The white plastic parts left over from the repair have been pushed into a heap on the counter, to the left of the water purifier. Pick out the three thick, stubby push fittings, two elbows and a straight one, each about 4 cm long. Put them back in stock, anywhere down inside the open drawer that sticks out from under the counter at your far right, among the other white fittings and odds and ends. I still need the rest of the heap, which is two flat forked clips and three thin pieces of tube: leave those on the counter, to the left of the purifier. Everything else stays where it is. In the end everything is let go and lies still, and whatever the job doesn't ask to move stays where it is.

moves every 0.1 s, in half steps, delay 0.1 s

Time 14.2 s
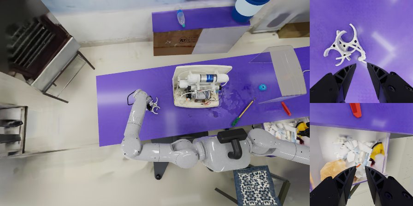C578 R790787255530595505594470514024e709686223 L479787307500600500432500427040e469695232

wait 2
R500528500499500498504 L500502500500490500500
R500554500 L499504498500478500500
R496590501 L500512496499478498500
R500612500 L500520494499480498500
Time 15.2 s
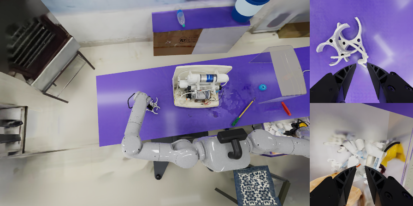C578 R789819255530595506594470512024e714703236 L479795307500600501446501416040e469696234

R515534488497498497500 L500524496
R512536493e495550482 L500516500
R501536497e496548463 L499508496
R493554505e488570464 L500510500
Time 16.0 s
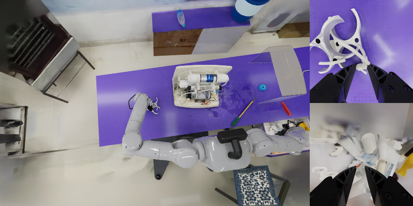C578 R791838255531595504594469515024e710726239 L479801306500600500446500416036e470696237

R497510499501502502513 L500500500499500498488
R499502498500500500508 L502500499499500498488
R499502496 L500500500500500500494
L500500500500500500494
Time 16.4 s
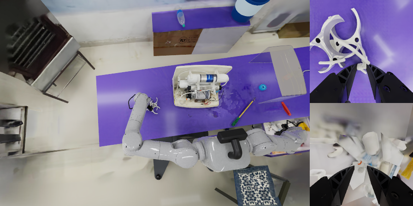C578 R791840255530595504594469514035e709730240 L478801306500600500446500416031e470696237

L502500499500500500494
R497482499 L482498492500500500504
R497464499 L462496485
R504438500 L468480489
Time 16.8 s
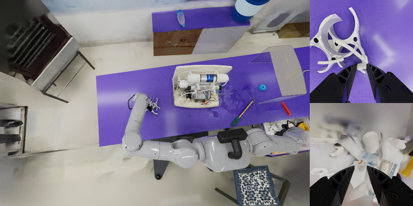C578 R790838254530595505594469513035e710727239 L476801305500600500445500417031e469696236

R501454502 L489482498
R504452500 L500476506
R496460501 L501482502
R494462496 L500466504
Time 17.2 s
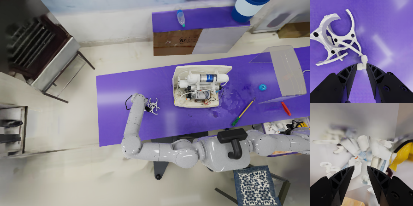C578 R791827255530595505594469512035e713713240 L474797304500600499446499416031e469697233

R492452501e503452464 L501474502
R500414504e499438421 L501464508
R505386513e493428415 L501456502
R507376512506502498500e487426428 L500448506
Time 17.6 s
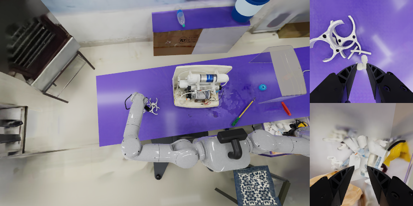C578 R790816253529596502594471515035e713702236 L474791304499600499446499416031e469697231

R504410511 L500468506
R500442506 L500488506
R497474503
R501492502
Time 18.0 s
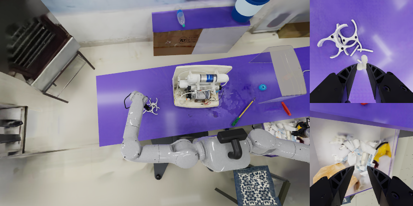C578 R790799255530595504594469514035e712693227 L474786304500600500446500416031e469697229

hold
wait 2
R496474501498500507500 L522496485496496491508
R492446501498500516500 L544492470493490483500
R466422511496500527523 L574486454490484474500
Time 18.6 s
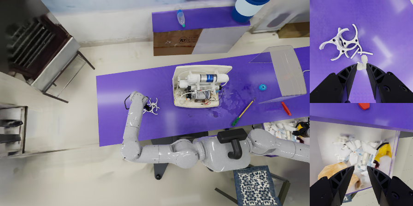C578 R789796255525597504596474514035e711691227 L477786302504600498448500415031e469698227

R435412521496500538523 L597482441486480465500
R405438537496500538513 L609480438485478461500
R387468540496500534500 L612480441484478459500
R370490546496498534500 L617482448483478457500
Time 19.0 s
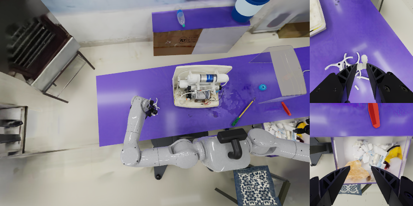C578 R773783260499600500599501514058e710685228 L498782290531595490461503408031e469702220

R369492544496500534500 L619484452483476457500
R367492543495498536500 L623488459483476457500
R368492543495498536500 L627488463481476458500
R369494544496498534500 L628490472481478458500
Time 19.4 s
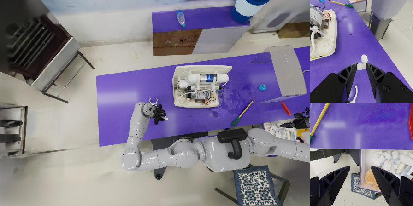C578 R745781268473596496595527513058e709682228 L524778282561578488479501402031e469707215

R367496543497498536500 L629492480481478456500
R364494542495498536500 L630494486480478459500
R367494543495498536500 L629496491480480459500
R365494544495498536500 L630498497480482459500
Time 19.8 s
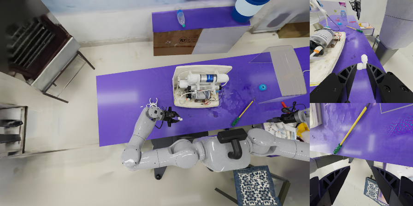C578 R718779277450586493585551512058e710683230 L551775280585553494497494400031e469705220

R366494541495498536500 L627504500477482462500
R363492538497498536500e506512532 L630508499477484464500
R363492534497498536500e507514534 L632508498479484463500
R365494522492496535500 L630506497479486463500e559536657
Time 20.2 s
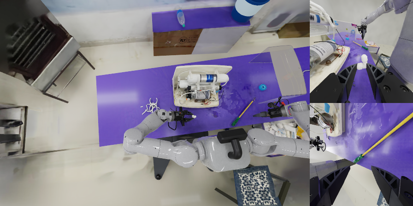C578 R690777286429570491569572510058e711686235 L578772285597524505510482402031e472700245

R362492521493498537500 L626506498477486464500e608524694
R360492516496498538500 L595512491484492474500
R360490509495498536500 L569516484488500485500
R360488503495498536500 L534514489493502494500
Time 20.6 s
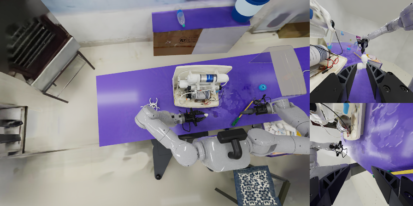C578 R662776290413548488548588507058e713693241 L599771287599501516515467407031e488704275

R360488499495498536500 L513512489
R362488492493498537500 L501506497
R360486488493496537500
R366486481494496534500
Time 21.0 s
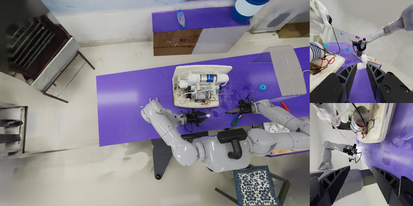C578 R637773291404526487526596504058e713700248 L602772286599500514513466407031e496705282

R370486480494498534500
R403490482495498526500
R433494483496498517500
R469498493497500510500
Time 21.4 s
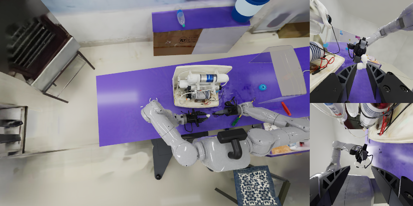C578 R611770288401503486502600501058e711711258 L602773286599500514513466407031e496705283

R489498494
hold
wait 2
R485502495
R471504492
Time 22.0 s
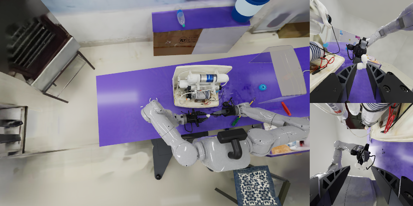C578 R608770288401499485499600500058e710713260 L602773286599500514513466407031e496705283

R465500488
R469498491
R469498493
R472498494
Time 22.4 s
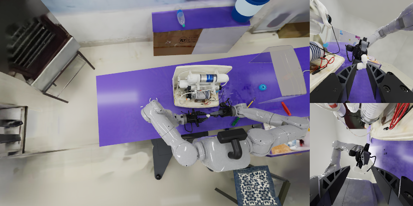C578 R603771286401500486500600500058e710715261 L602773286599500514513466407031e496705283

R483498496500498500460
R495498498500498500460
R497498499500500500460
R497500499500500500460
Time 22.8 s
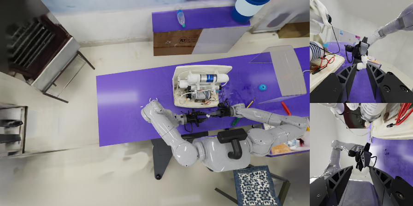C578 R599771286401500485500600500043e709717263 L602773286599500514513466407031e496705283

R497498499500500500460
R499498498500500500460
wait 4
L500500500500498500514
L500500500500498500514
